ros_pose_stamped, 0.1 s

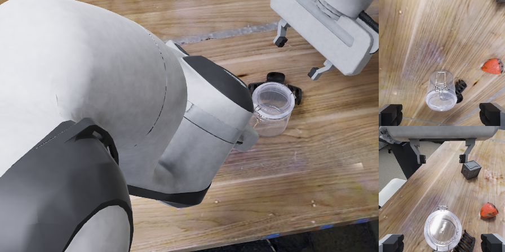R 542 -212 184, -25 52 -82, 91 42 0, 76. L 476 -67 166, 24 -52 -82, 91 42 0, 76. Camera 27 78 880, 51 -9 -86, -18 -98 0
right_pose: {position: {x: 0.5420, y: -0.2116, z: 0.1838}, orientation: {x: -0.512, y: -0.804, z: -0.161, w: 0.256}}
right_gripper: {position: 0.0763}
left_pose: {position: {x: 0.4757, y: -0.0669, z: 0.1655}, orientation: {x: 0.514, y: 0.803, z: -0.163, w: 0.254}}
left_gripper: {position: 0.0763}

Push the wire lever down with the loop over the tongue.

finished: true
